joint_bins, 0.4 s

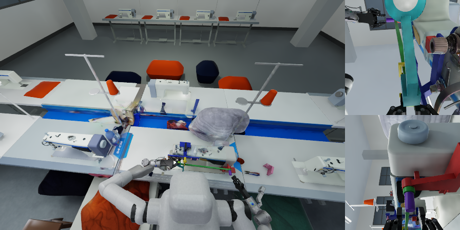R joints -68 19 38 -109 105 46 46, 205 -376 177, 92 40 1, 1 0 -100, 26. L joints -47 58 87 -94 107 38 53, 314 34 207, -4 -98 19, 100 -4 -1, 12. Camera -42 72 1210, 64 0 -77, -1 -100 -1

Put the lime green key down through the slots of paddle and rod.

128 128 128 128 128 128 128 93 128 128 128 128 128 128 128 97
